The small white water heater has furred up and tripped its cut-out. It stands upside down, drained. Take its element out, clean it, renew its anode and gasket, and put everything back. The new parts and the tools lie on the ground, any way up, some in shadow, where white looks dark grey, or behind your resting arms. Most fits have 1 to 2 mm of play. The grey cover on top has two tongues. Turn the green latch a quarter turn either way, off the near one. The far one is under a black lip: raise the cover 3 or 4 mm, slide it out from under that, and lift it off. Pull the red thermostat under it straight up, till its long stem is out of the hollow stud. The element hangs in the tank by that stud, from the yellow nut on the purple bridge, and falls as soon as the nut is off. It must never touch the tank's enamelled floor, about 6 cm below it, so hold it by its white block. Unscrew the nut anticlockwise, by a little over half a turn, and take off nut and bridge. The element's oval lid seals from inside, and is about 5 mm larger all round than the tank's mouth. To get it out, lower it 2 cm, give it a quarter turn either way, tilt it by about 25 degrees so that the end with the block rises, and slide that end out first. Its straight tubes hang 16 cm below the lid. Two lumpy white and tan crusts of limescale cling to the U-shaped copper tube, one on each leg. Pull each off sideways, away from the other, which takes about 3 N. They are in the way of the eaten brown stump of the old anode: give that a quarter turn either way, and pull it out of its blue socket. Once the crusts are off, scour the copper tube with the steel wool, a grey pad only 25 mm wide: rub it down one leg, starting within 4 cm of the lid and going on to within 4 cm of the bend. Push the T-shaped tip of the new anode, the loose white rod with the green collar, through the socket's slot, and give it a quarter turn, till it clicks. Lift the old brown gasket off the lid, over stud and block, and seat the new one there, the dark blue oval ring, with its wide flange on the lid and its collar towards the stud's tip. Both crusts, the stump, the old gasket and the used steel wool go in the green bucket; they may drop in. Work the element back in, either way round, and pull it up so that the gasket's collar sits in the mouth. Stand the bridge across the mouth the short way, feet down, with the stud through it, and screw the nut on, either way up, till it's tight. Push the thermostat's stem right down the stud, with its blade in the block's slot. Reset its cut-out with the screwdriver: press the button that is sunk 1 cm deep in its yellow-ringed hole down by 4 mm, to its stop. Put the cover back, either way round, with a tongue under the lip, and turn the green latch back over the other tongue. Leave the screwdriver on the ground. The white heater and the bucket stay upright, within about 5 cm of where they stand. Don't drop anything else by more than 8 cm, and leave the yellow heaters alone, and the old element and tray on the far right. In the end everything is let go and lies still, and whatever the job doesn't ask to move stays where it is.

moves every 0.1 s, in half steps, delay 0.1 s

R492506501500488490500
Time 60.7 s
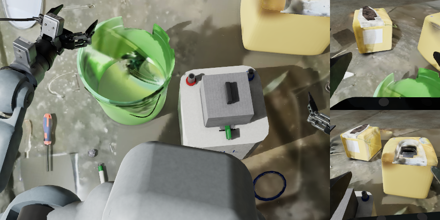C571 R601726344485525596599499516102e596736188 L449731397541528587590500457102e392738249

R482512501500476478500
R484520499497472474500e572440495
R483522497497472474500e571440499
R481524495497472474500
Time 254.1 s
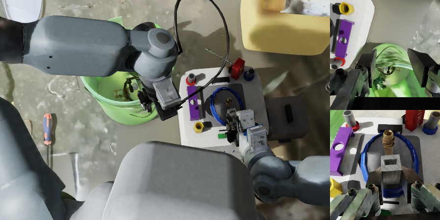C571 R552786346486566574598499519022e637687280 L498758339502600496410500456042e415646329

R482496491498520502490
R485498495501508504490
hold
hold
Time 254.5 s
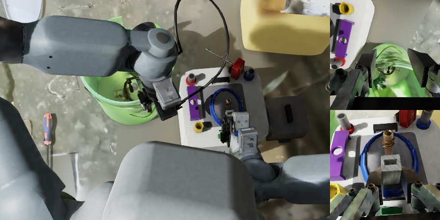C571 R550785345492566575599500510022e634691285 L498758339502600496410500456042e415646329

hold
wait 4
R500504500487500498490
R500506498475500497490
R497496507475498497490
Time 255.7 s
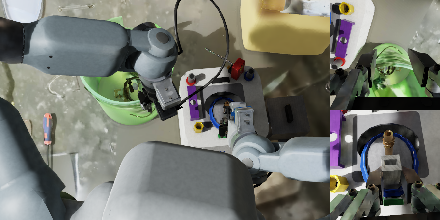C571 R550788344495586551599500510022e632684290 L498758339502600496410500456042e415646329

R498492533473500497490e486486523
R498494531481500497490 Le506490499
R499496529489500498490 Le506490499
R502502520492500500490
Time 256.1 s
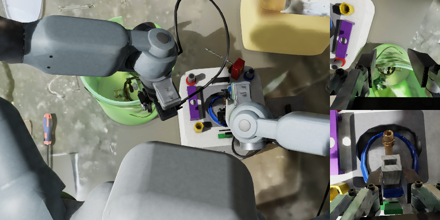C571 R549788348497593537599499511022e630681294 L498758339502600496410500456042e416646329

R499504518492500500490
R500508520
R498510523
R500516520
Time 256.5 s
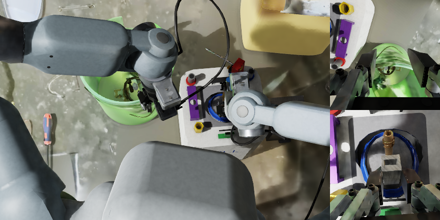C571 R549789352497594534599499511022e628681296 L498758339502600496410500456042e416645329

R499518516
R499518516
R499518516502500500490
R501516514510500500490e503524493
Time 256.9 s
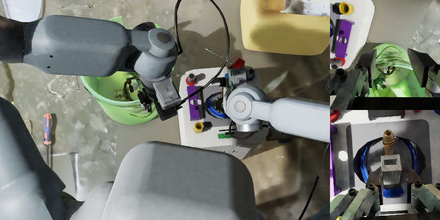C571 R548792356497594535599499511022e626683298 L498758339502600496410500456042e416645329

R501514508519500503490e511530482
R502514498519502505490
R499516494519500503490
R498516490521500502490
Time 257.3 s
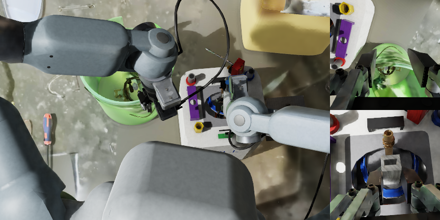C571 R548794360496587550599499510022e628688296 L498758339502600496410500456042e416645329

R501516484519500503490
R503518481519500503490
R503518483521500502490e510536476
R504518477519500503490e510536476
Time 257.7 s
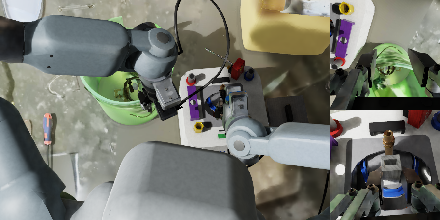C571 R548795359494577564599499511022e629693293 L498758339502600496410500456042e416645329

R505518475515500503490
R504516477515500503490
R505516481516500501490
R505516483511484502490
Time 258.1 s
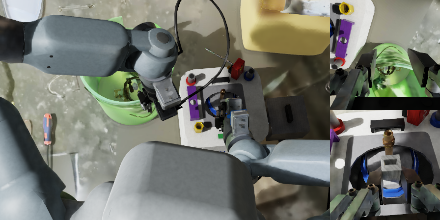C571 R548797356492567574599500511022e631697289 L498758339502600496410500456042e416645329

R506514489504468501490
R520506498504466497490
R519502503504464499490e535468449
R516502501502462500490e533470449
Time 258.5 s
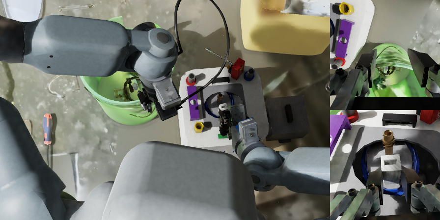C571 R546798354471564571593501537022e635694282 L498758339502600496410500456042e416645329

R523504504500464498490
R518500507500464498490
R518500509502464498490
R520500508502464498490
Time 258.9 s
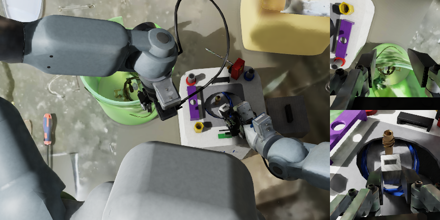C571 R547799354452564560579501561022e639688276 L498758339502600496410500456042e416645329

R522502508500464498490e508488486
R522502508500464498490e504492491
R521500512502466500490
R519500513502464500490
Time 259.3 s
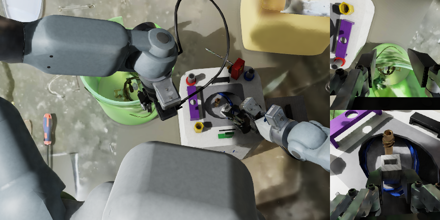C571 R549799353438564545559501581022e639685276 L498758339502600496410500456042e416645329

R515500513502464498490
R517500513502464498490
R516500511500462500490
R519502513500464498490 L522518508500508502500
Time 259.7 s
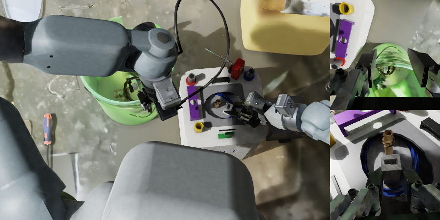C571 R550799354427564525533502594022e637685282 L498758339502600496410500456042e418645330

R519502515502468498490e481514530 L544538518502516502500
R513498514502478500490e489514516 L538536517502514502500
R510500512502484500490 L536536516502514502500
R509500506500478500490 L545542520504518501500
